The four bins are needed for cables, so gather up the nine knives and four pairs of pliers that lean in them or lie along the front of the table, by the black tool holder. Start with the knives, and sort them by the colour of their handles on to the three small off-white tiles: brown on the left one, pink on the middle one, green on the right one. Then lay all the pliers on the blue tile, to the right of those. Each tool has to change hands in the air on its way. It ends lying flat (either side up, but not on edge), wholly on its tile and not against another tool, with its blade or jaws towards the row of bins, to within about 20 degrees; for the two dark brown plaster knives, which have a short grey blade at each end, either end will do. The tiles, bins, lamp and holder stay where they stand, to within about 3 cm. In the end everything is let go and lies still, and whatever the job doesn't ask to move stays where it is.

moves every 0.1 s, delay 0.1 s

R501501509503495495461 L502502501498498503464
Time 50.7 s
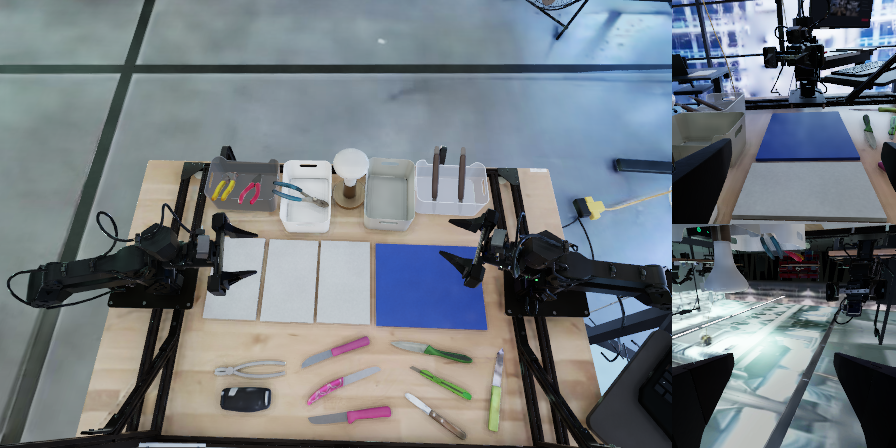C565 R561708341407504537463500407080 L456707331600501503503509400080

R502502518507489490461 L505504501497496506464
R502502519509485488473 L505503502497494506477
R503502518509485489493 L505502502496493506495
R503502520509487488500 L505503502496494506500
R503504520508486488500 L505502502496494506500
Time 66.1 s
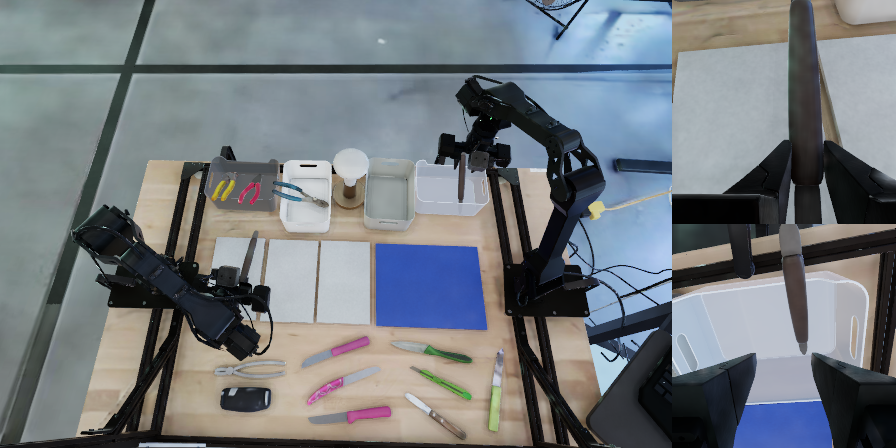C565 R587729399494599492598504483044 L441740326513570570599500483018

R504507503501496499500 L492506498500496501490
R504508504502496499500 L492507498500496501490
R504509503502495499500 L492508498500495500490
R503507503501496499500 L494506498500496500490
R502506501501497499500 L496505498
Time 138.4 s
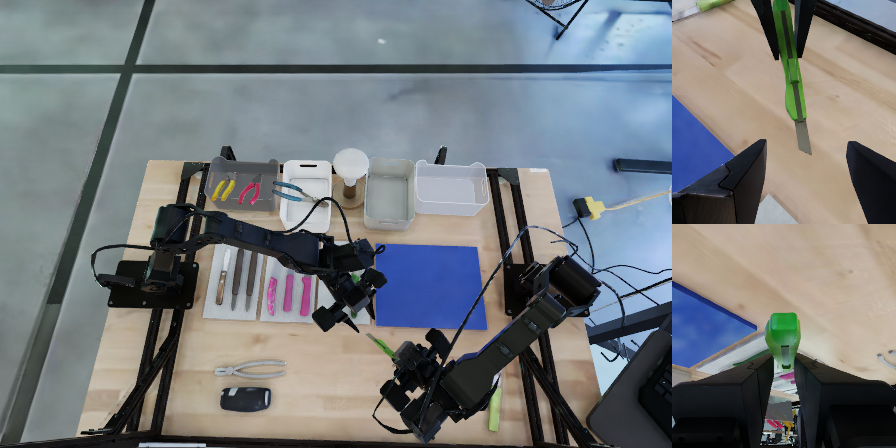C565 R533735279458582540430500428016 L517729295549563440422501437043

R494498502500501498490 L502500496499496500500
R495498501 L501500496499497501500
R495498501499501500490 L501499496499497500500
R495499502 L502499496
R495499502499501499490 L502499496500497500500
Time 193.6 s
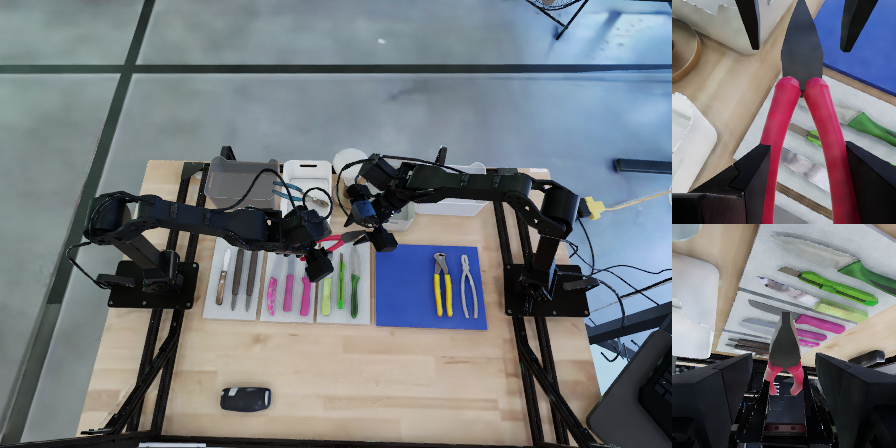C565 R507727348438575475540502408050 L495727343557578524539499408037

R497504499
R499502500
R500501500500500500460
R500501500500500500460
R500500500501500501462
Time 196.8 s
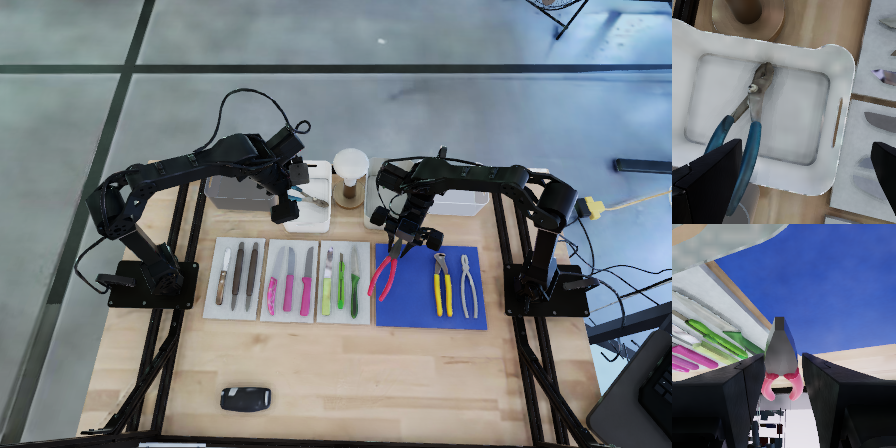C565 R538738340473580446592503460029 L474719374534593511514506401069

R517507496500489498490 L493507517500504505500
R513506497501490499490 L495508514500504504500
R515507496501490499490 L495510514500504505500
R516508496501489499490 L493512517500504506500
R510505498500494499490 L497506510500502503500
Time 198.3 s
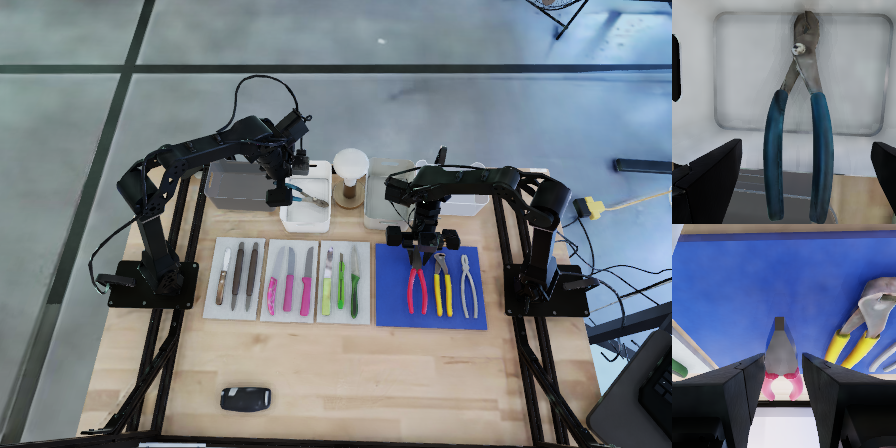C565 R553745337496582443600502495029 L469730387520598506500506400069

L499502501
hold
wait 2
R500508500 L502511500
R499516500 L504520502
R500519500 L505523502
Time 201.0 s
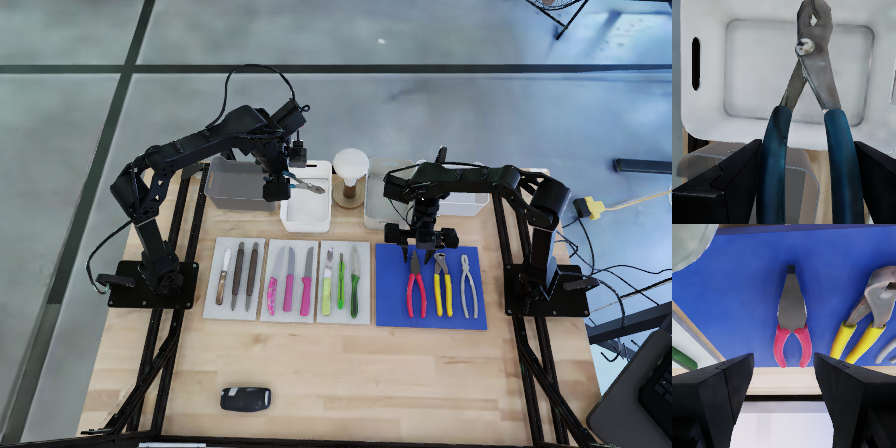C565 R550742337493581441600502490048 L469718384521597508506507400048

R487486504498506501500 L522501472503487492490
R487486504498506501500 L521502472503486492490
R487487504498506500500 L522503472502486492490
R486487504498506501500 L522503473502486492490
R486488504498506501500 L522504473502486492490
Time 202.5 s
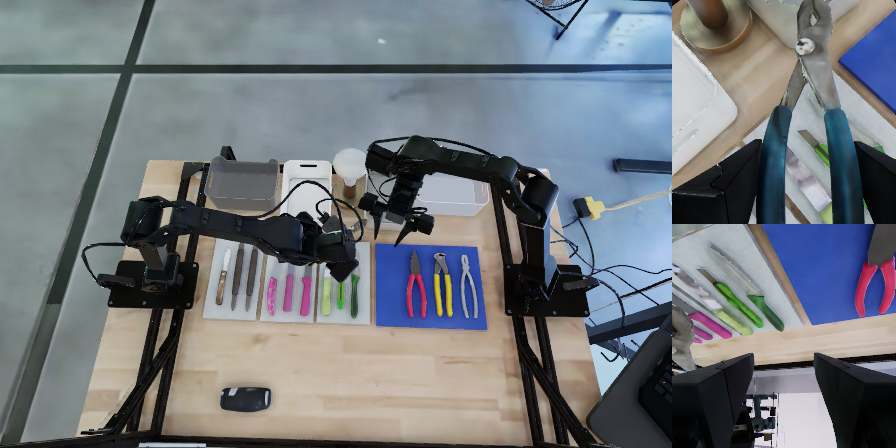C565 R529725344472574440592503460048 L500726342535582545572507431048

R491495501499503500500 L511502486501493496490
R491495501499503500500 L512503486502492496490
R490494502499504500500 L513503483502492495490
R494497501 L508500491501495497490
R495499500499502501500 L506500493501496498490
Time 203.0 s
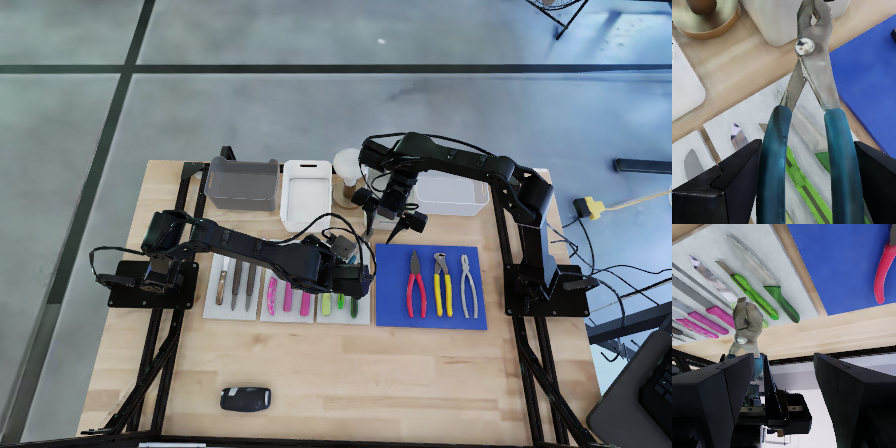C565 R524722345468574440589502455048 L505728334534578552581503441048

R495500499 L506500492500496497490
R495500499 L507501490500496497490
R495499499499501500500 L506500493501496498490
R496499500 L505499495501497498490
R497499500500502500500 L504499495500498498490
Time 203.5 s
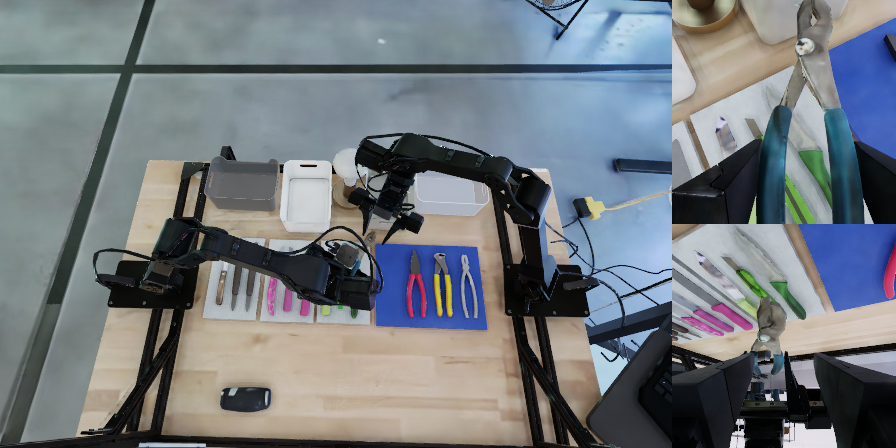C565 R522722344467573440588502453048 L508729331533576555585502447048

R498500500 L503500496500498498490
R498500500 L504499496500498498490
R497500499499501500500 L503499496501498499490
R498500499 L503499497500498499490
L502499499
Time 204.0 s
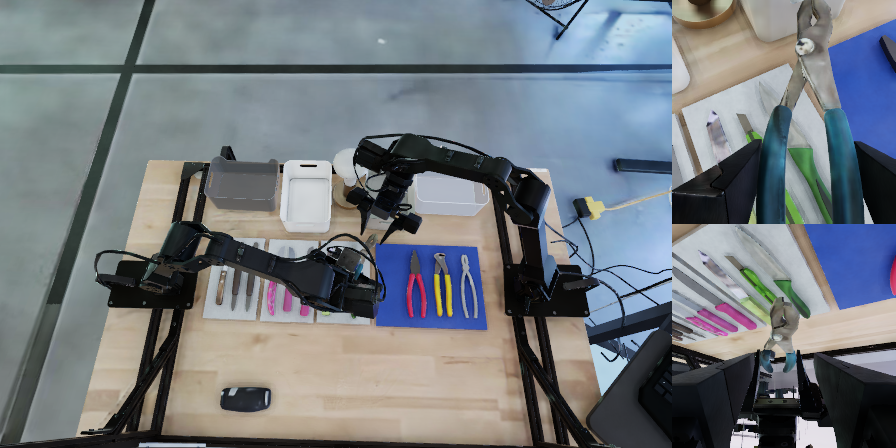C565 R521722344465572440587501451048 L509729329533575557586501450048

hold
hold
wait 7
R496507494
R492514488500500501500
R492516486
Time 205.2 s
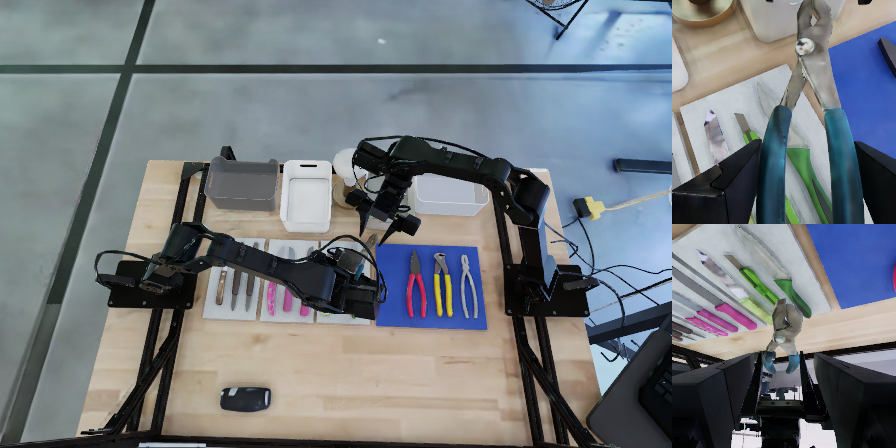C565 R519723343465572440587501451048 L510729329533575557587500450048

R493514489499500501500
R495509493
R497506495
R499504498
hold
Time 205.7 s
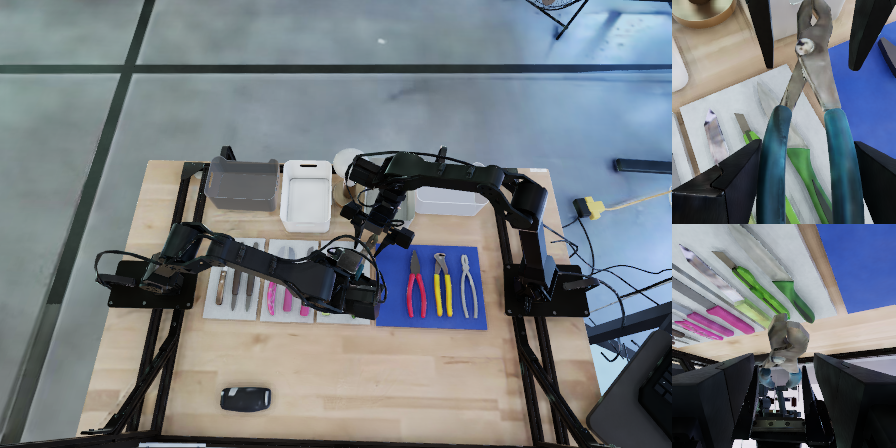C565 R517729338465571440587502451048 L510729329533575557587500450048

R500500500500500500460
R500500500500500500460
R500500500500500500464
R500500500500500500472
R501500499500500499472
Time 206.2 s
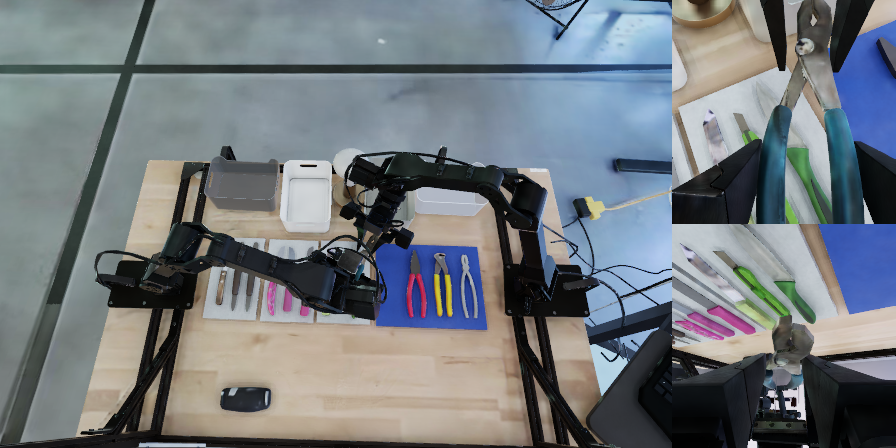C565 R517729338464571440587502451029 L510729329533575557587499450048

R501500500500500499472
L500499500500500500526
L500499500500500500526
L500500500501500500522
L500501499500500500505
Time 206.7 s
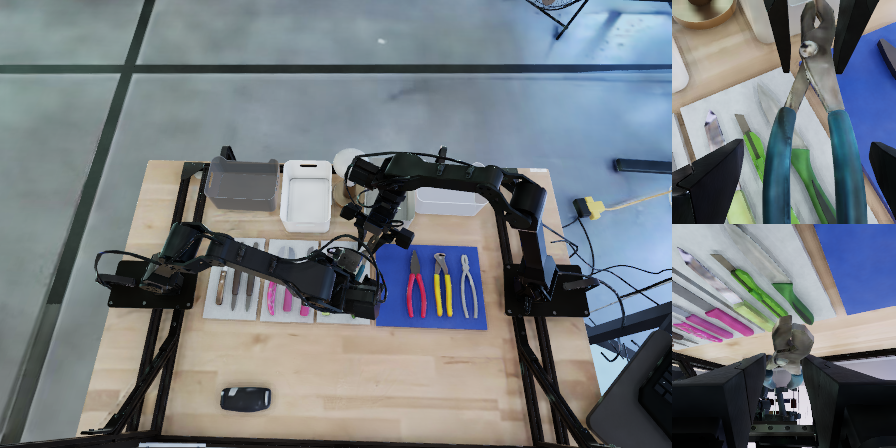C565 R517729338465572440587501451029 L510729329533575557587500451070

hold
hold
hold
L495491491
L491481483
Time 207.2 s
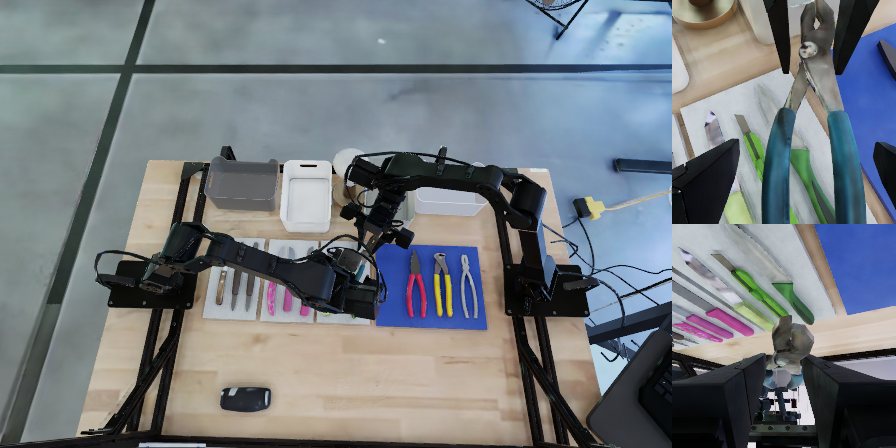C565 R517729338465572440587501451029 L510728329533575557587499451072

R504503501500497500490 L485477485500502500500
R508505502501495500490 L480480492501503500500
R510506502501494500490 L476487505501505500500
R511506500501494500490 L472492511501507500500
R511507498501494500490 L470496516501507500500
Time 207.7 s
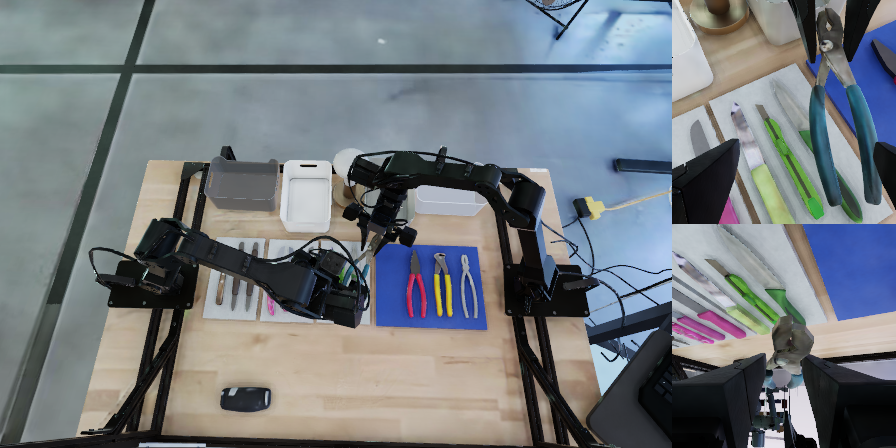C565 R520730338469572438590502456029 L500719325536575556584500446072

R511507498501494499490 L470495515501507499500
R511507498501494499490 L471496515501507499500
R511508498501493500490 L471496516502507500500
R511508498501493500490 L471496516501507500500
R511507498501494499490 L471496516501507499500
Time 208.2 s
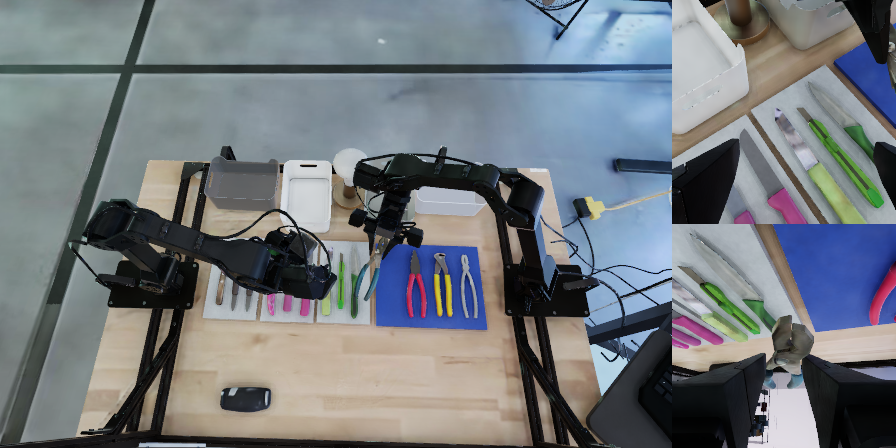C565 R525734337476573436594502467029 L486716334543573552577500437072

R511508498502494499490 L471496516501507499500
R511508497501494499490 L471496516501507500500
R511509498501494499490 L471496516501507500500
R510508498501494499490 L471496516502508499500
R510508498501494500490 L471497517502507499500
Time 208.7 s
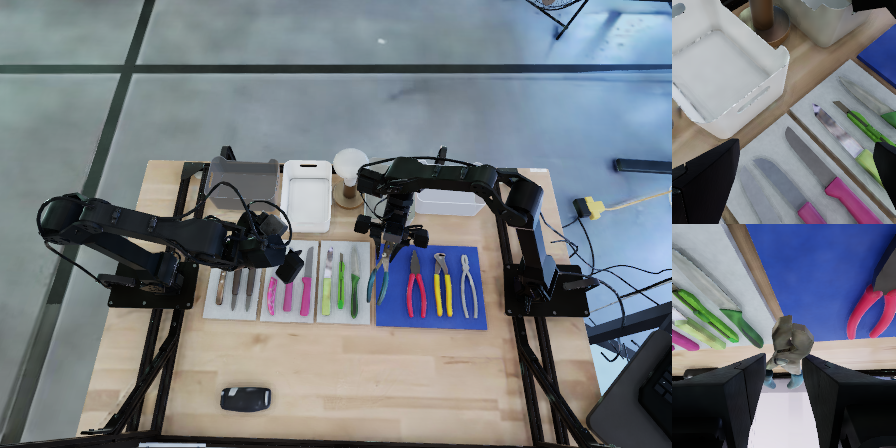C565 R530737336483575436597502477029 L471714342550572547569499428072

R510509497501493499490 L471497517501507500500
R510509497501493499490 L471496517501507500500
R510509498501494500490 L471496517502508500500
R509509498501495500490 L473497515502507500500
R507508498501495499490 L478497512501506500500
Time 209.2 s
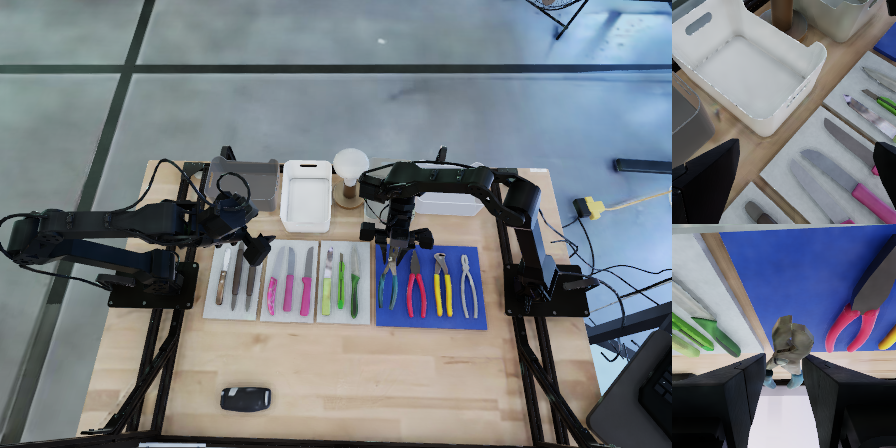C565 R535741335490576435599502487029 L457712351557571542560500420072

R505506499501496499490 L482498510501505500500
R503504499 L490500506
R502504500500498500490 L492499504
R502504500 L491499504500502500500
R502504500501498500490 L491499505
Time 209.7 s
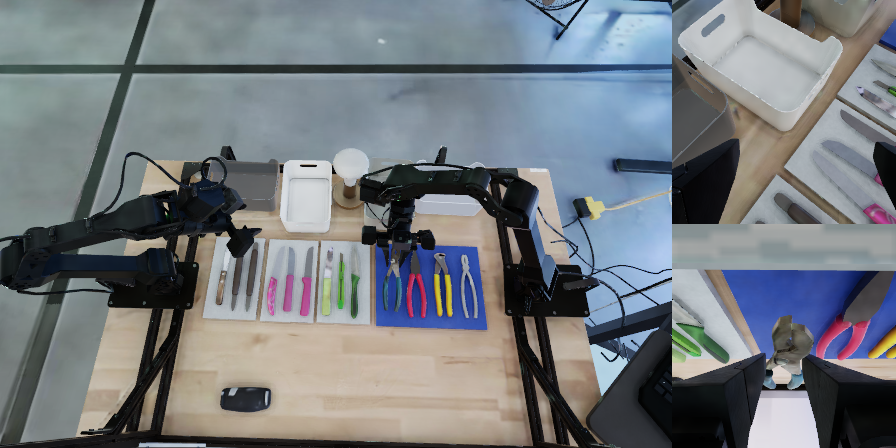C565 R537744335494576436600502492029 L450711355559571539555500417072

R502503500 L493500504501503500500
R502503500500498500490 L494500504
R501503499 L495500503
R501502499 L496500502500502500500
R501502499 L496500502
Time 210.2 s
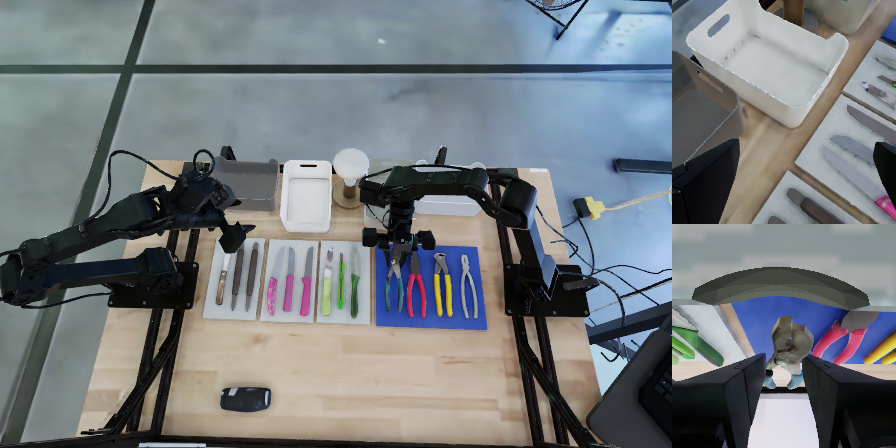C565 R537745335495577436600502495029 L447711357561570537553500415072

R502502500500499499490 L495500502
R502502500 L496500501
L498500501
hold
hold
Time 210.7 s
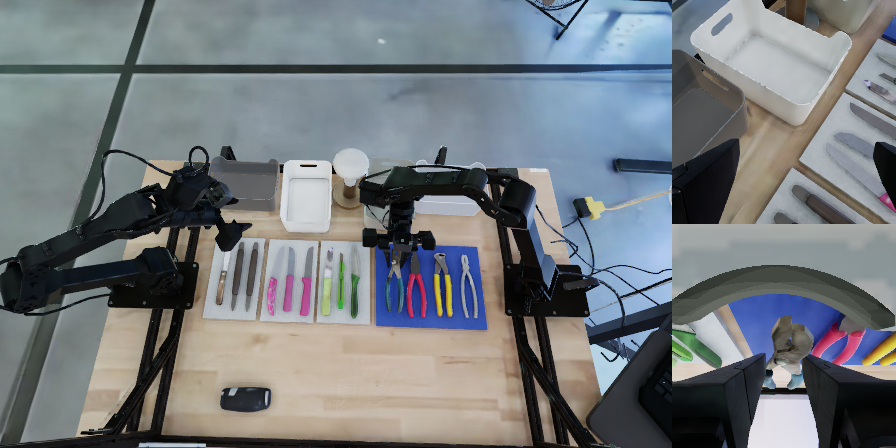C565 R538746335496577436600502496029 L445710358561570536552499414072

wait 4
R499508500
R499516500
R499518500
R500515500
R500511500
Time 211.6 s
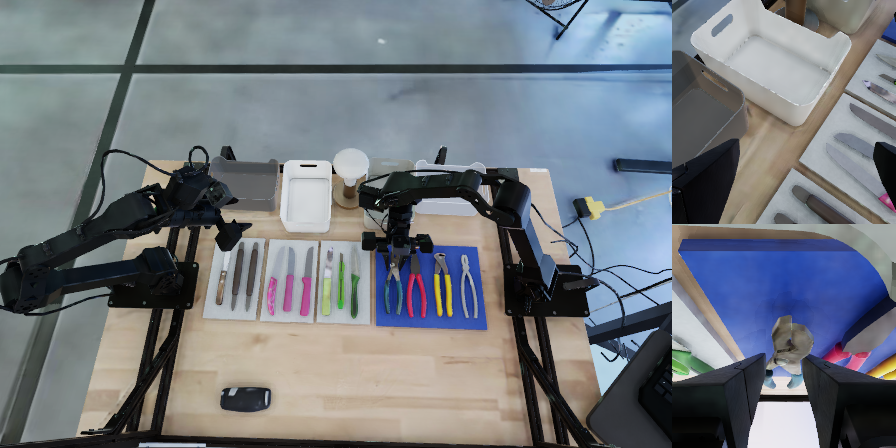C565 R538751334496577436600502496029 L445710358561570536552499414072

R500508500
R500504500
R500502500
R500502500500501500514
R500501500500501500509
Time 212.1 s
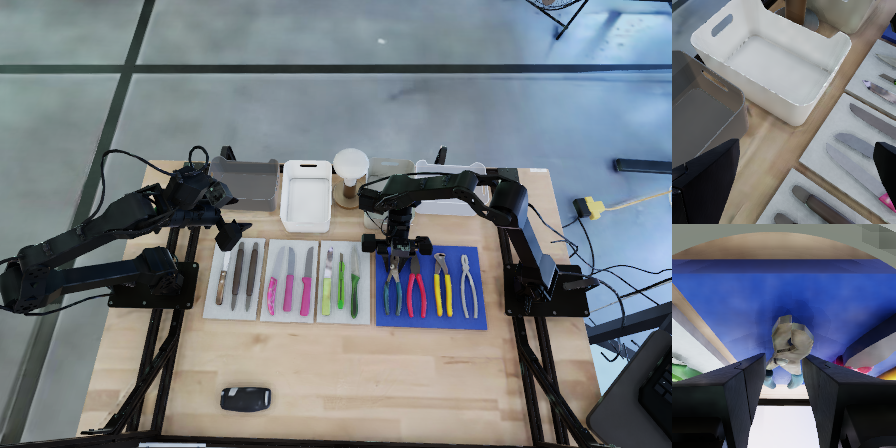C565 R538754334496577436600502496029 L445710358561570536552499414072

R501501500500500500507
hold
hold
hold
R501486499
R500471499
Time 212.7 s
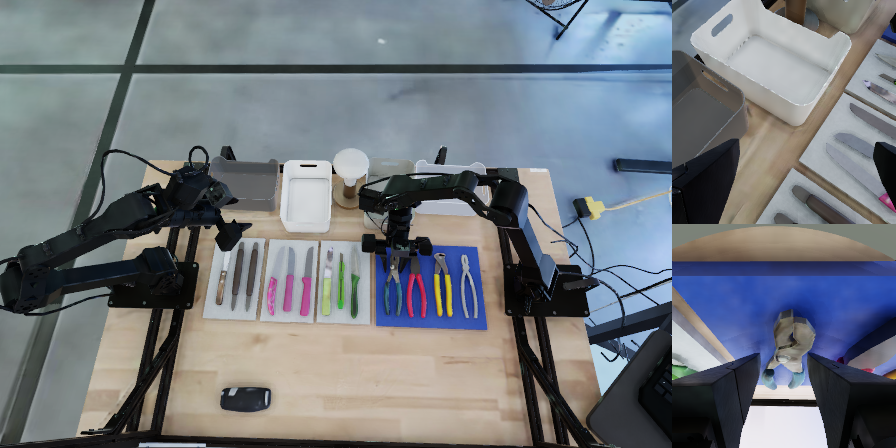C565 R538753334496577436600502495038 L445710358561570536552499414072

R500473500
R500478500500500500540
R501479500500500500540
R500479500500500500530
R500488500500500500510
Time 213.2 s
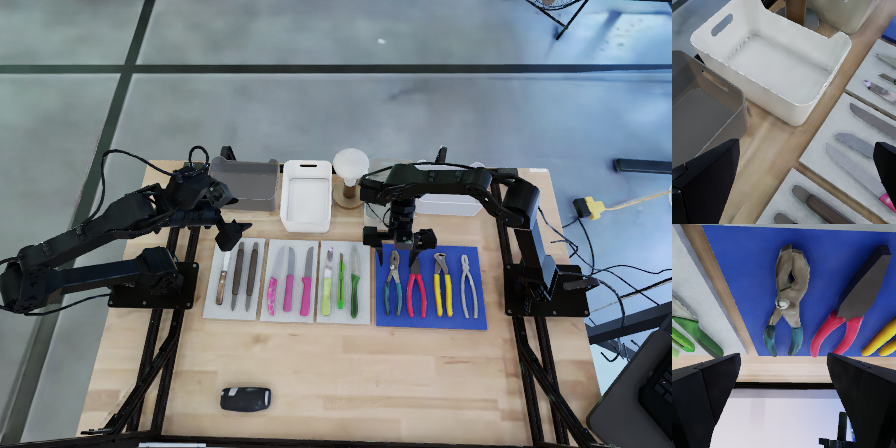C565 R538741334496577436600502495073 L445710358561570536552499414072

R499490500
R500490500
R500490500
R500492500
R500493500
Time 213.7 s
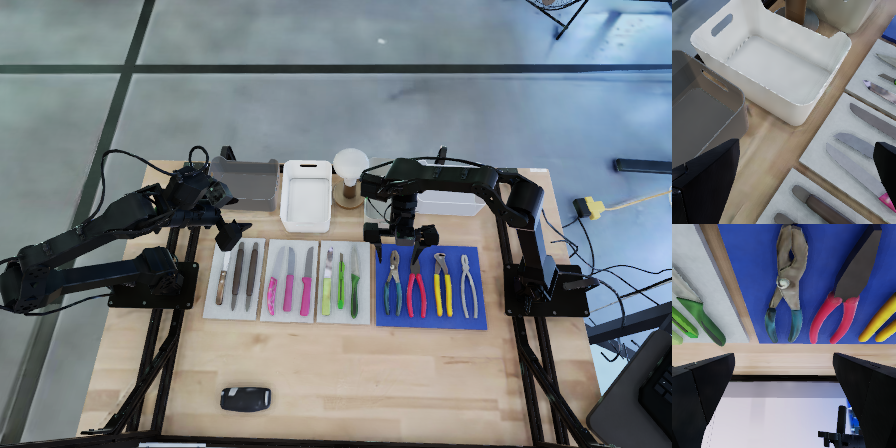C565 R538736334496577436600502495079 L445710358561570536552499414072

R500494500
R500495500
R499495500
R499494500
R499496500
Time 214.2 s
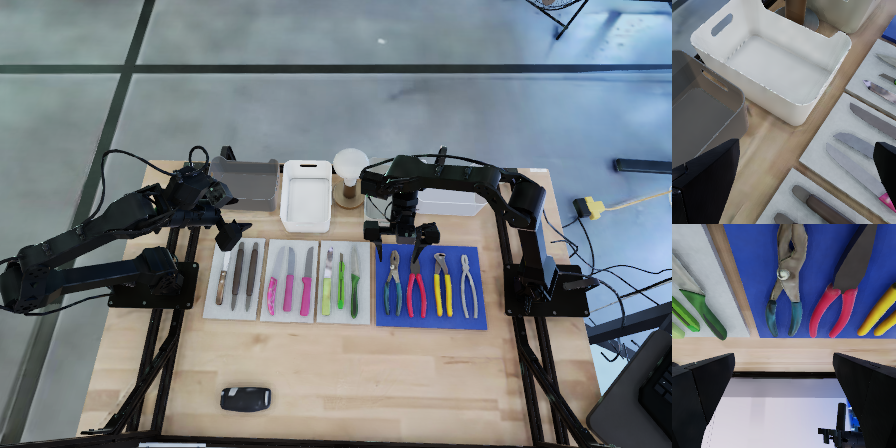C565 R538734334496577436600502495079 L445710358561570536552499414072

hold
hold
hold
hold
hold
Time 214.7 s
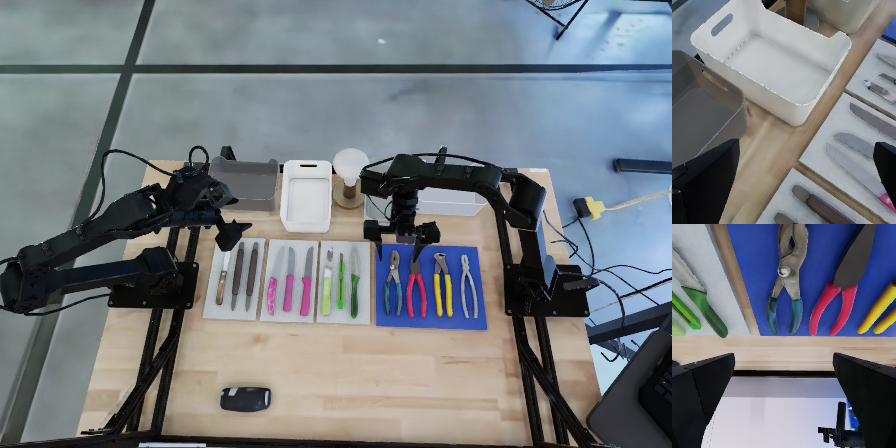C565 R538733334496577436600502495079 L445710358561570536552499414072

hold
hold
hold
hold
hold
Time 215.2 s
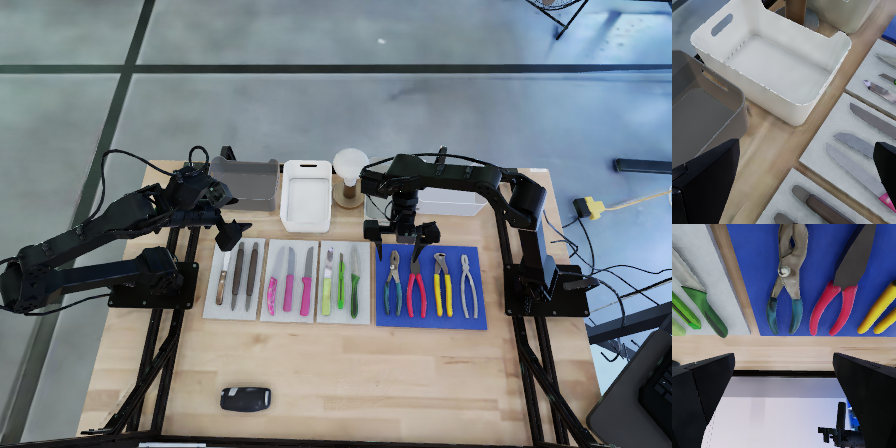C565 R538733334496577436600502495079 L445710358561570536552499414072

hold
hold
hold
hold
hold
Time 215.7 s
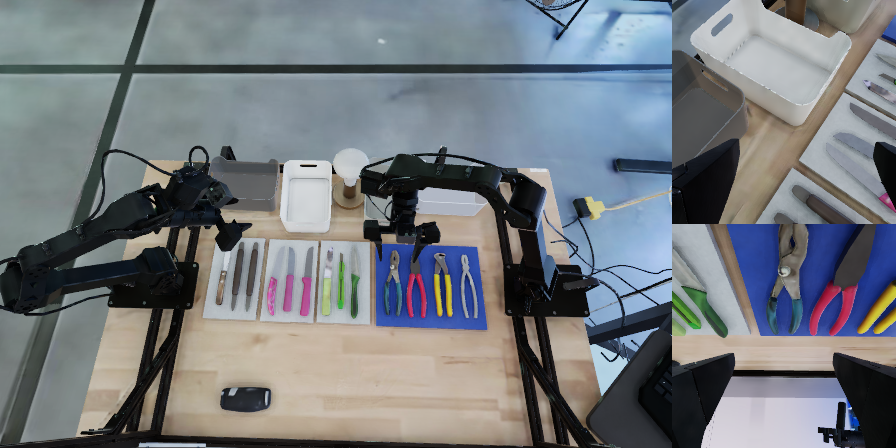C565 R538733334496577436600502495079 L445710358561570536552499414072

done
